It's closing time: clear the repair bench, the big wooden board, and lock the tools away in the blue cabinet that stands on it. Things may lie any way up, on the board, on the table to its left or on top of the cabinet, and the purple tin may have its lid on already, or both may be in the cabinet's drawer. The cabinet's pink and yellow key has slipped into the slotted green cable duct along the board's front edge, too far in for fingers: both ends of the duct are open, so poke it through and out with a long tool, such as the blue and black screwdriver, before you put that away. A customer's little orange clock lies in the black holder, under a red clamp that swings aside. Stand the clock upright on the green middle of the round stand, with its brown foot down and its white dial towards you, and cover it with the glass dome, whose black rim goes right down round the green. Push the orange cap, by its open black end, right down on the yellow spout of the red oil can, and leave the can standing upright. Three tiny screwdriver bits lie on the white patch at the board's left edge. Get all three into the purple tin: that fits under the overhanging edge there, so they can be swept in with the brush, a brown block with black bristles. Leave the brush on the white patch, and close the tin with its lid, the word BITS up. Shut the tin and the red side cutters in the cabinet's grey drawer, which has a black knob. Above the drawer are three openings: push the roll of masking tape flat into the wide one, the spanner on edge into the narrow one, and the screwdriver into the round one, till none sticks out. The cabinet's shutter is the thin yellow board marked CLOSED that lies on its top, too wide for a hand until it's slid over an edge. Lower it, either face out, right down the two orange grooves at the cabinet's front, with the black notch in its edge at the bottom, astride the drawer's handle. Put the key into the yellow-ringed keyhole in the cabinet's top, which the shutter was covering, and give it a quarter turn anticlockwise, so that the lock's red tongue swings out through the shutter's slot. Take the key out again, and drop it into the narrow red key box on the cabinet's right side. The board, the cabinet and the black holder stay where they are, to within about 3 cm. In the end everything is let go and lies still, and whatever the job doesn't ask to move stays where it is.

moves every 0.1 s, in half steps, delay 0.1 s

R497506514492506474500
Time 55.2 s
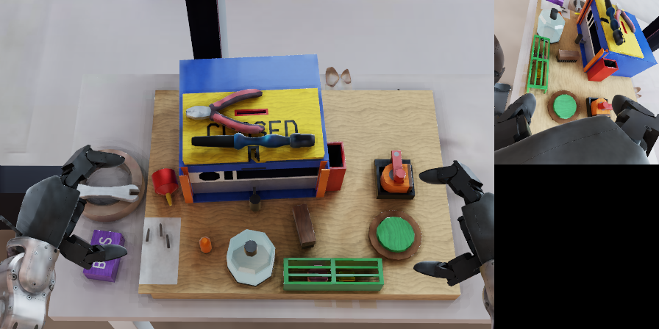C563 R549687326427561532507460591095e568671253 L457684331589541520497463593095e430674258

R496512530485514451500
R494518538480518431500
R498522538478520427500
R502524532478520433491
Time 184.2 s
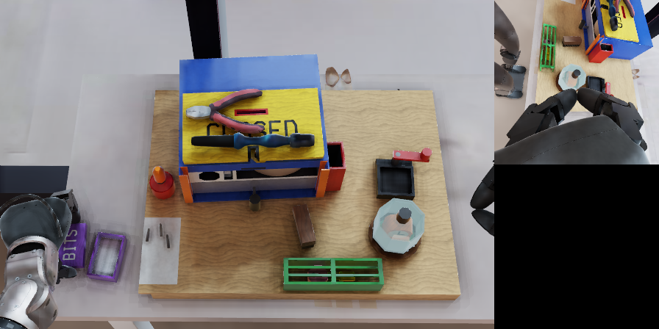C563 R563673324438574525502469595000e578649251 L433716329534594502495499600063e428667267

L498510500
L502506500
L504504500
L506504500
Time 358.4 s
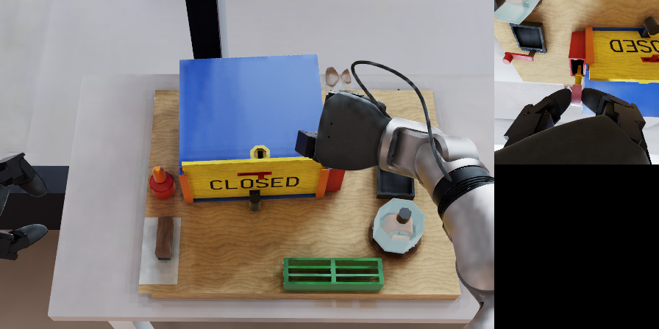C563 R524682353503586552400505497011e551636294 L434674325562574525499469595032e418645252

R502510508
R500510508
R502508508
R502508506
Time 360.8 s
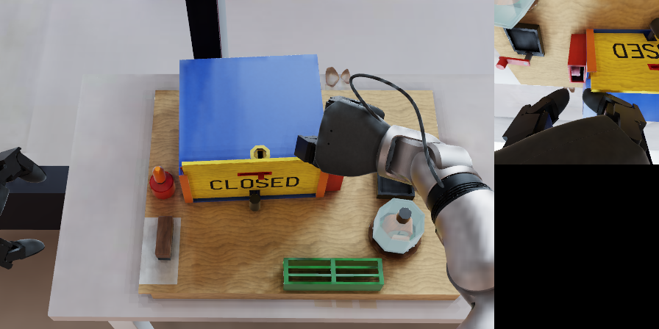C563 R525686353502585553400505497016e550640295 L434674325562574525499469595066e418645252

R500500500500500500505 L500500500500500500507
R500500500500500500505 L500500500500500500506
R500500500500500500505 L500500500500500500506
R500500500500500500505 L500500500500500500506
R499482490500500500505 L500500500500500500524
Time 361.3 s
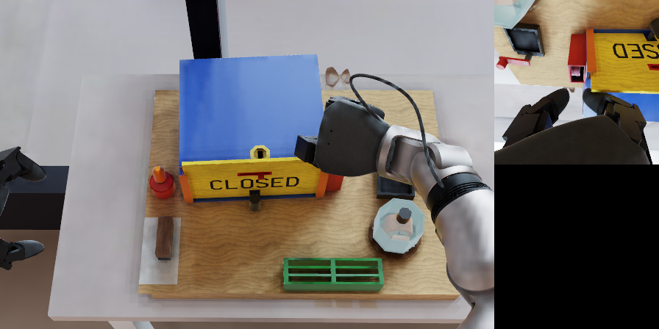C563 R525686353502585553400505497016e551639295 L434674325562574525499469595069e418645252

R499464480500500498505 L500500500500500500524
R506456470493508510505 L500500500500500500519
R514458465487518523505 L500500500500500500513
R528472462478534539505 L500500500500500500509
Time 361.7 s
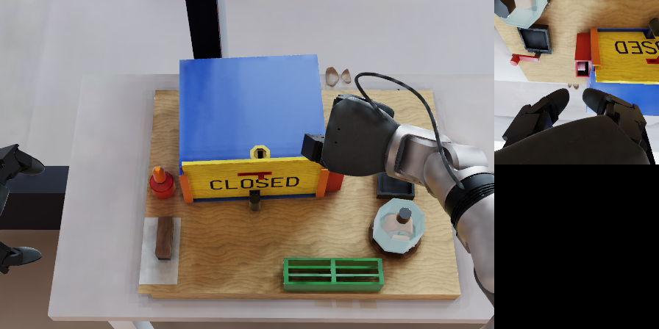C563 R529679350503586551400502503017e557634291 L434674325562574525499469595086e418645252

R530482458473540548505 L500500500500500500507
R534490460469546554505 L500500500500500500506
R536490460469546554505 L500500500500500500506
R526492468475538546518 L500500500500500500505
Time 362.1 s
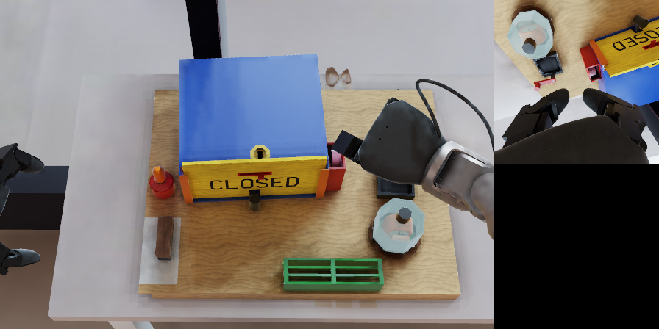C563 R536677343493592539406481528017e565633284 L434674325562574525499469595089e418645252

R521490477482530537518 L500500500500500500505
R509494483488520527535 L500500500500500500505
R511496487489516521530 L500500500500500500505
R509496489491514519540 L500500500500500500505
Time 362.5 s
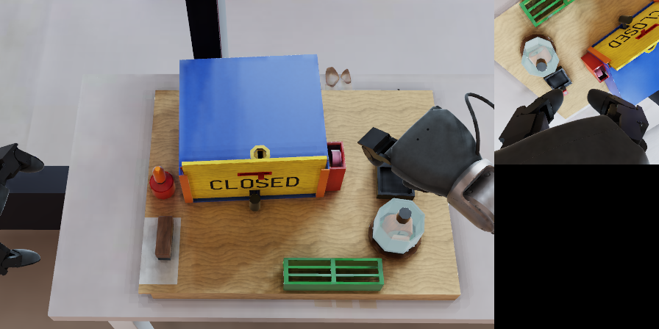C563 R541676339482593531417469547035e569633279 L434674325562574525499469595089e418645252

R509496489491514519534
R509496487491514519540
R509498487491514519537
R525496478484528529529
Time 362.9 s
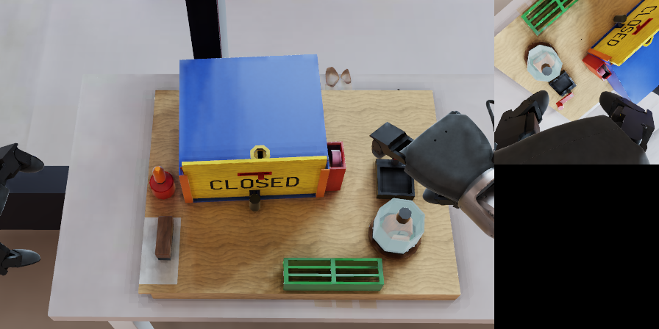C563 R543676338476593528425464555069e571632276 L434674325562574525499469595089e418645252

R536494470476540541519
R548492465471548550513
R542492463471546552509
R544492463471548554507
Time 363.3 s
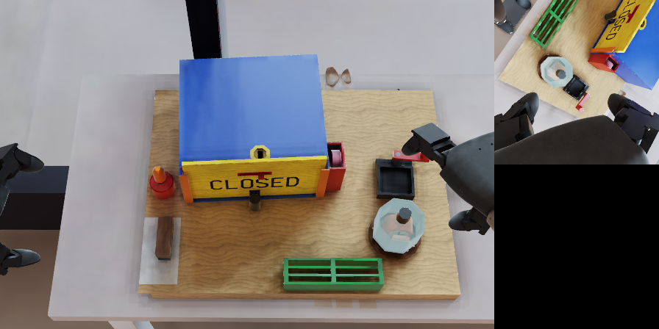C563 R551675333463590523449459576087e574632269 L434674325562574525499469595089e418645252

R546492463471550554506
R542494463471548554506
R544496461469548554505
R529500474478532535505
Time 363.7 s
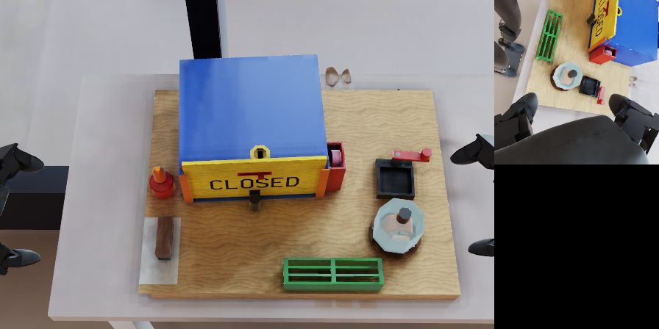C563 R560673326445580523487464592089e576630262 L434674325562574525499469595089e418645252

R513502487489516519505
R500504494496504506505
R500504496498502504505
R500504496
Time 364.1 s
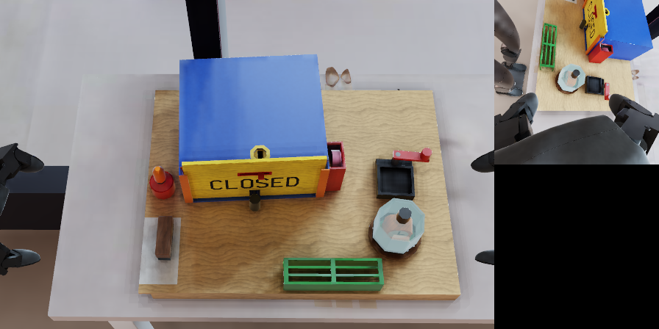C563 R563673324439575525500468595089e576629259 L434674325562574525499469595089e418645252

R502506496
R502504498
hold
hold
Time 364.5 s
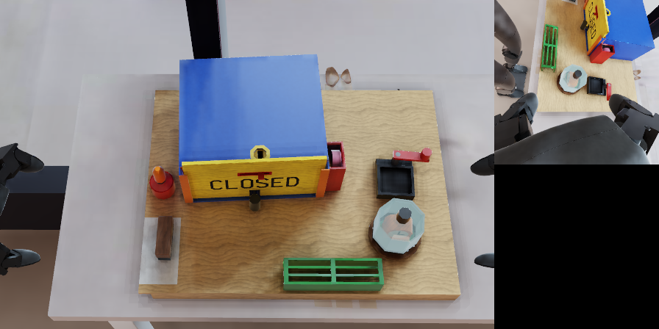C563 R563673324438574524500469595089e577629259 L434674325562574525499469595089e418645252

hold
hold
hold
hold
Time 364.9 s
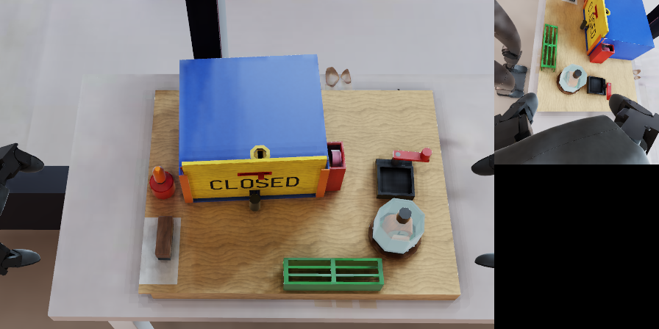C563 R563673324438574524501469595089e577629259 L434674325562574525499469595089e418645252

hold
hold
hold
hold
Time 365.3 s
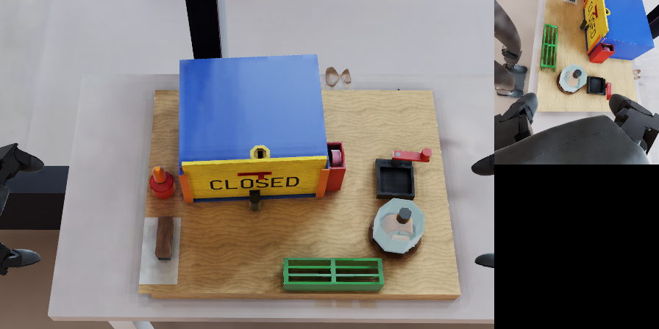C563 R563673324438574524501469595089e577629259 L434674325562574525499469595089e418645252

hold
hold
hold
hold
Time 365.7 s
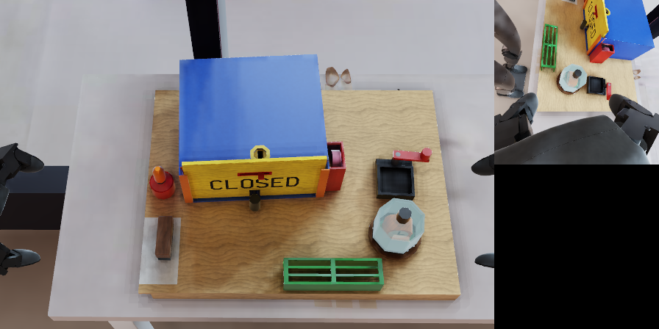C563 R563673324438574524501469595089e577629259 L434674325562574525499469595089e418645252

done
